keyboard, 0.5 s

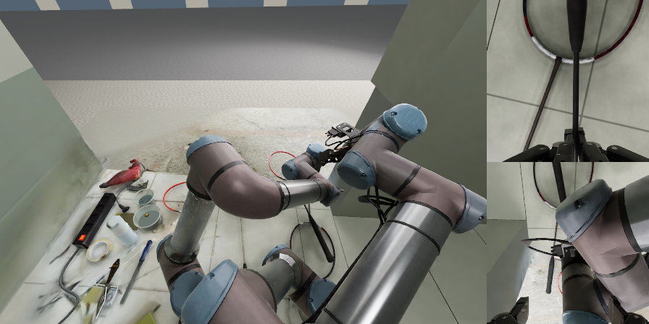R 335 495 483, 0 88 47, -100 -2 4, 88. L 312 833 572, 2 100 -4, -99 1 -16, 7. Camera 913, 2 72 70, 100 -2 0

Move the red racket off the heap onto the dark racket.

L> a1 x7
